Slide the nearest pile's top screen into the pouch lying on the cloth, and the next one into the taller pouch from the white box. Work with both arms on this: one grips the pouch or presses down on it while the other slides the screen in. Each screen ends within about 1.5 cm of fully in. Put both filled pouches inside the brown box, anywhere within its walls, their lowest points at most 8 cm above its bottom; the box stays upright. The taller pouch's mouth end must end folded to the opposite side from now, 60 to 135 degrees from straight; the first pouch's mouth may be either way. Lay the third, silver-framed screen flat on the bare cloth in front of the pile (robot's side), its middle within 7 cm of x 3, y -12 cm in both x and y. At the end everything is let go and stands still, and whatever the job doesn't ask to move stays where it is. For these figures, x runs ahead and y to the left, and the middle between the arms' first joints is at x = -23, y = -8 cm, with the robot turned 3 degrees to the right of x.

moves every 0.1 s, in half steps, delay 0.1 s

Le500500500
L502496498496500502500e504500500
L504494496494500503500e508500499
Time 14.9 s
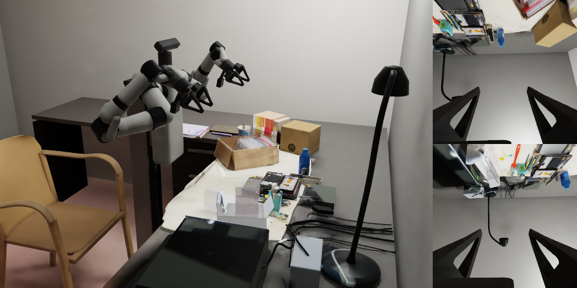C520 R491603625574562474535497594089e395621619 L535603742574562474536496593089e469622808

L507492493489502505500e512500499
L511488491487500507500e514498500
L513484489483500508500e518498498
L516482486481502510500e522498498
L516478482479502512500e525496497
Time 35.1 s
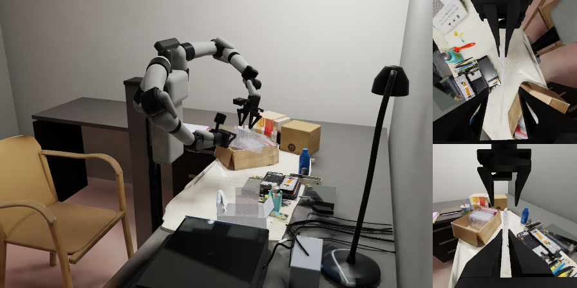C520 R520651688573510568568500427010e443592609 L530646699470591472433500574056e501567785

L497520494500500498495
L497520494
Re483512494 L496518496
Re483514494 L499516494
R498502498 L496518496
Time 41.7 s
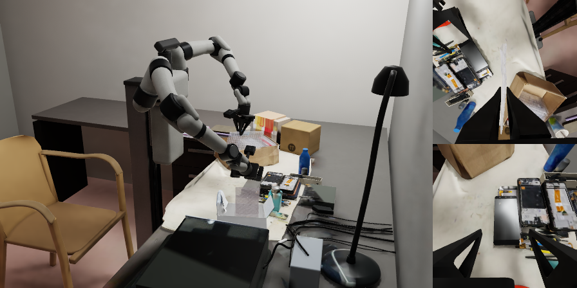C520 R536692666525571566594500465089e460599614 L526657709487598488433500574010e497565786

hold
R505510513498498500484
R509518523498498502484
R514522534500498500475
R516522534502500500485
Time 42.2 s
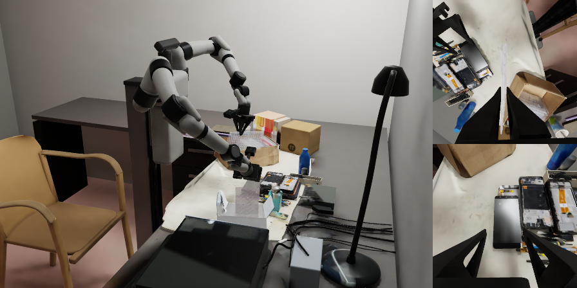C520 R537695670523571566594501467064e463601616 L526657709487598488433500574010e497565786

R515522530500500500476
R515522532500500500485
R515520532500500500476
R515520530500500500485
R510520519500500498492
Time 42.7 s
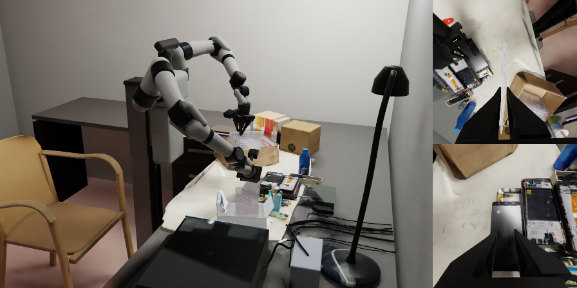C520 R540701677521572566595502468023e467607619 L526657709487598488433500574010e497565786

R505520509
R502518500
R502516500
R495512487
R485510472
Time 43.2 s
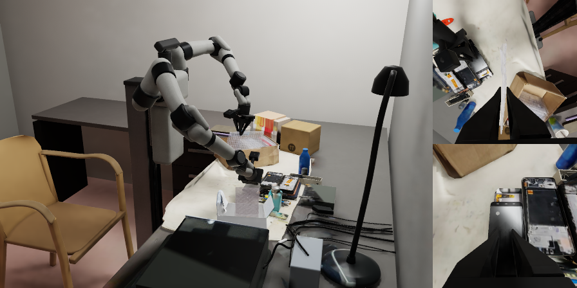C520 R542704678523571567595500468023e468610620 L526657709487598488433500574010e497565786

R478508463
R475510455
R479494470
R484480484
R486478478498500504520
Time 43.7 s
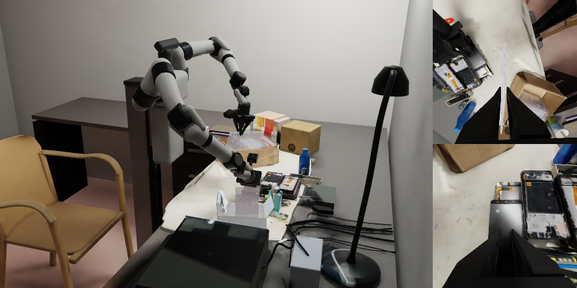C520 R538703672522571566595501468023e466608618 L526657709487598488433500574010e497565786

R495476473500500500521
R494484465498500500535
R493488471500500500525
R494488477500500498513
R498492486
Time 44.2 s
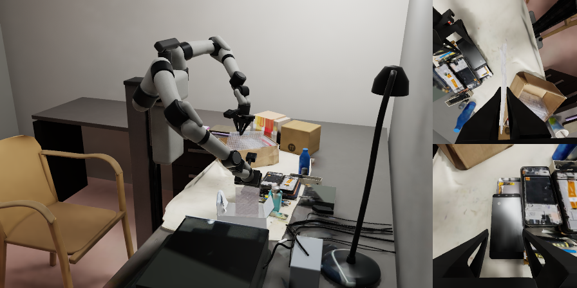C520 R537701666522572566595501468065e463605616 L526657709487598488433500574010e497565786

R498492486500500500524
R497492488500500500524
R498490484500500498514
R498490482
R496492481
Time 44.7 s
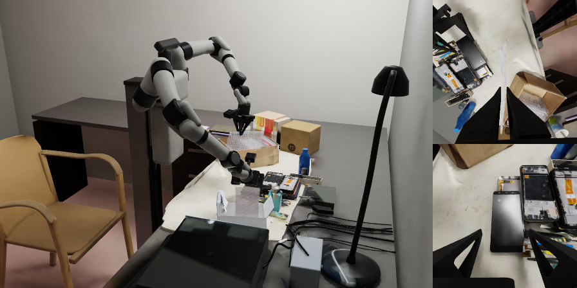C520 R536700664521572566595501468088e462604616 L526657709487598488433500574010e497565786

R498492486
R499494490
R501494494
R501494494
R501494494
R501494494
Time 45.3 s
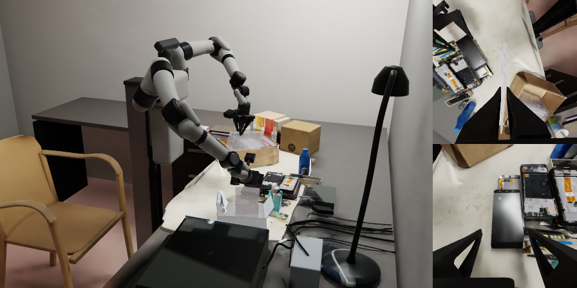C520 R535699663522571566595501468088e461604615 L526657709487598488433500574010e497565786

R500496496
hold
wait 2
R500512498
R502520496
R502524496
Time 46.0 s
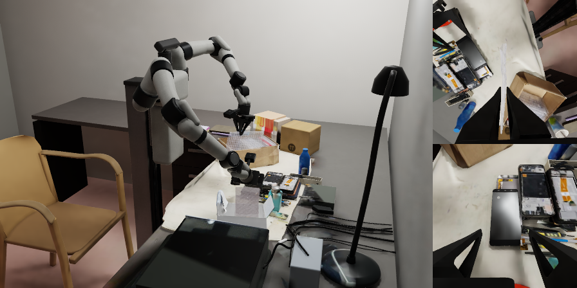C520 R536700660523572565594500467088e461604615 L526657709487598488433500574010e497565786

R499520506
R503514510
R503514506
R503516508
R501518508
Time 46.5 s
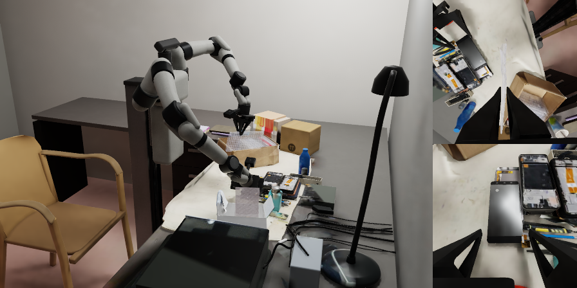C520 R535704660522572566595501467088e462606616 L526657709487598488433500574010e497565786

R501514508
R503508506502498500485
R505502507502498500485
R503500506502500500492
R501502508
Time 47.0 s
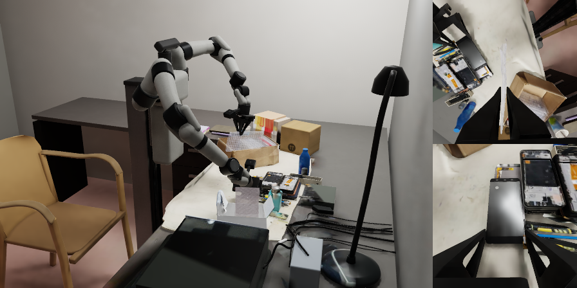C520 R535706660521572566595501468073e463608616 L526657709487598488433500574010e497565786

R501502506
R503502506
R502500504500500500460
R500500500500500500460
R500500498500500500460
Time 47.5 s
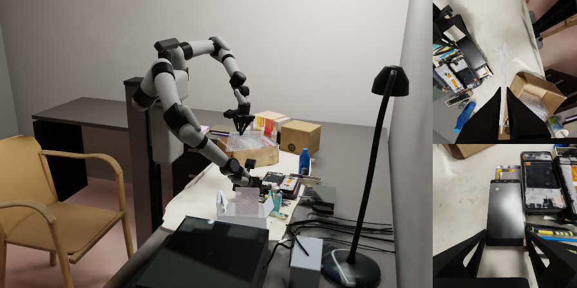C520 R536706661521571567595501468072e463608616 L526657709487598488433500574010e497565786

R500500498500500500460
R500500498500500500460
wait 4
R483484494502502504490
R467468490505504509490
R461458486510508521490
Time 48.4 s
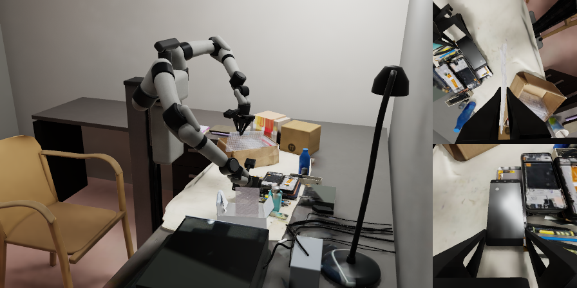C520 R532703661520570568595505468072e461606615 L526657709487598488433500574010e497565786

R468456480511512527490
R469454487513510530490
R465456490515510530490
R465458490515512530490
R463458492515512530490
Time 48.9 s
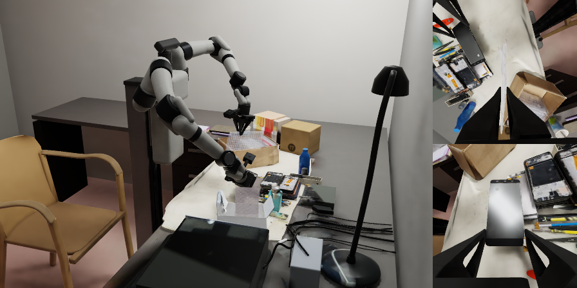C520 R524693658509565576585534461072e456598612 L526657709487598488433500574010e497565786

R460456496517512530490
R460456498517512530490
R458456499515510532490
R456456501515510532490
R455454505517512530490
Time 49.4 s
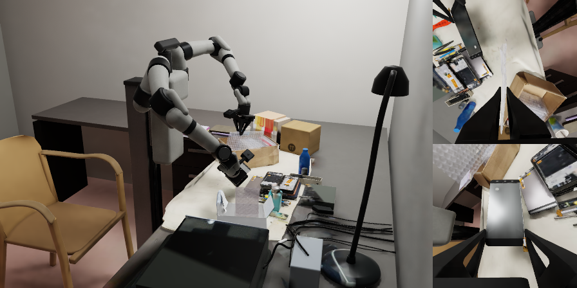C520 R514683658500554584567562460072e450591611 L526657709487598488433500574010e497565786

R453456507517512530490
R449458508515512530490
R451456511515512530490
R451454511517512530490
R451456511517510530490
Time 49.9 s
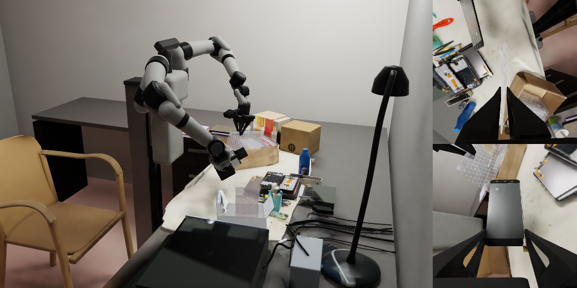C520 R502673660497540591543583464072e444585610 L526657709487598488433500574010e497565786

R451456511517510532490
R451456511515512532490
R451454511515512530490
R451454511517512530490
R451456511517512530490
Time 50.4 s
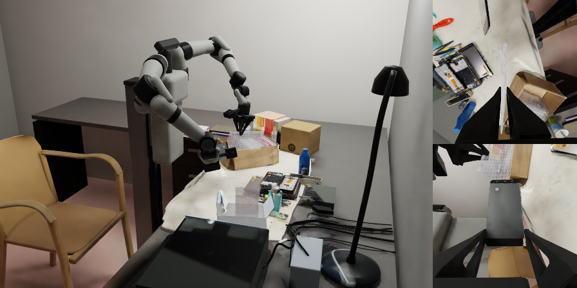C520 R490662663498526597514596475072e437580610 L526657709487598488433500574010e497565786

R450456513517512530490
R456458513517512530490
R462458514515510528490
R485472523510506517490
R507486527505504507490
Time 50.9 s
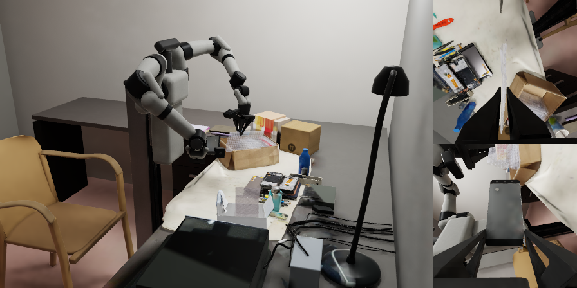C520 R480653666502513599489599488072e432577610 L526657709487598488433500574010e497565786

R512496521
R510498521
R510498519
R510498517
R508498515
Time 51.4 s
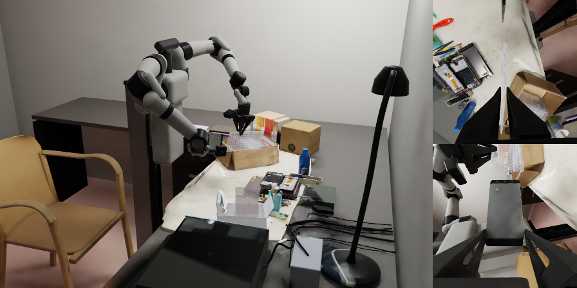C520 R483653670503513599488599488072e433578610 L526657709487598488433500574010e497565786

R508500515
R508500515
R510500515
R507500511e502510496
R501500506e498510496
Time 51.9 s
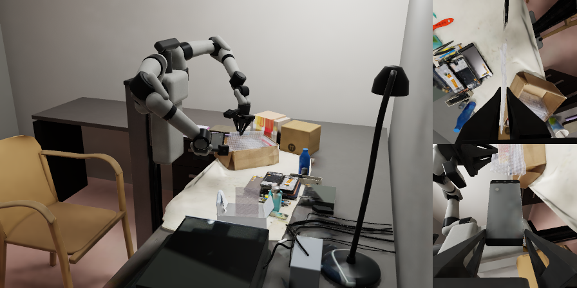C520 R486653672503513599489599488072e435579610 L526657709487598488433500574010e497565786

R493500505
R492502501
R494502503
R494500503
hold
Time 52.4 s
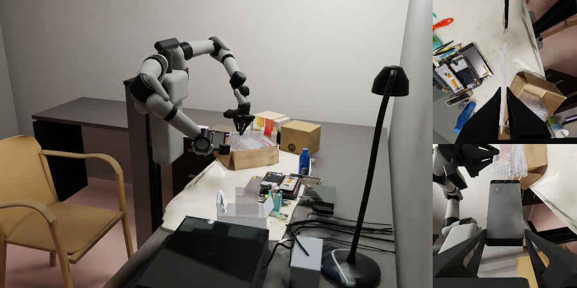C520 R486653673503512599489599488072e435580610 L526657709487598488433500574010e497565786

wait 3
R504502500 L502494502
R508502503 L502490502
R510502503 L500488502
R512502503 L500486500
R510502501 L498490500
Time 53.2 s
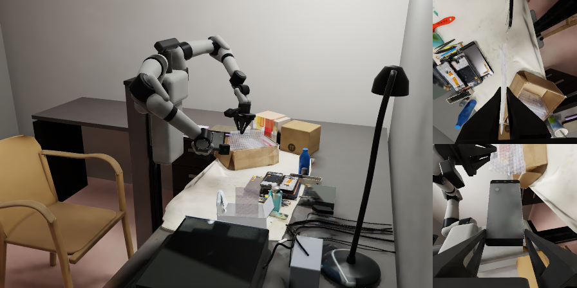C520 R486653673502512599488599488072e435580610 L527656709488599488432501573010e497565787

R508502501 L496494500
R506500501 L494498499
R506500501 L494500499
R506500501 L494500499
R506500501 L494500499
L494500499
hold
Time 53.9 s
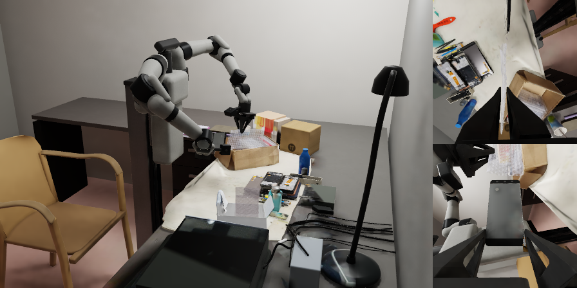C520 R487653674502512599488599488072e436580610 L527655709488599488432500574010e496564787

hold
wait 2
R506500499
R510502499
R510500501
hold
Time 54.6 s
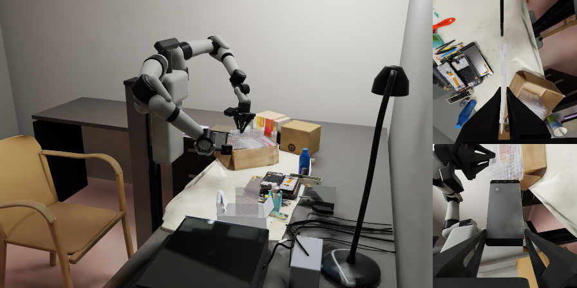C520 R489653673503512599489599488072e437581610 L527655709487599488433500574010e496564787

hold
hold
hold
L502500498
L504500496
L504500496
L504498496
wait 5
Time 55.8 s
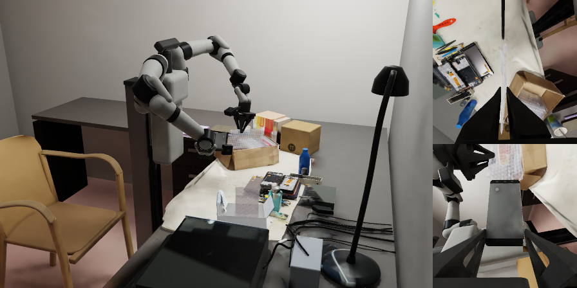C520 R489653674503512599488599488072e438581610 L527655709487598488433500574010e496564787

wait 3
R504502504
R507502507
R507502507
R507502507
R509502507
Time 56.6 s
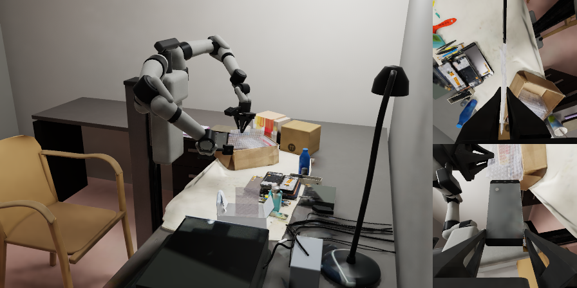C520 R490654675502512599488599488072e439582610 L527655709487598488433500574010e496564787

R507500507
R509500507
R509502507
R507502507
R506502503
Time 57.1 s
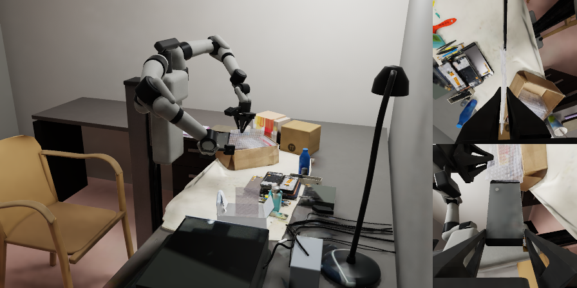C520 R491654676502512599488598488072e440582610 L527655709487598488433500574010e496564787

hold
hold
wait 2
R518502516
R534508534
R543510543
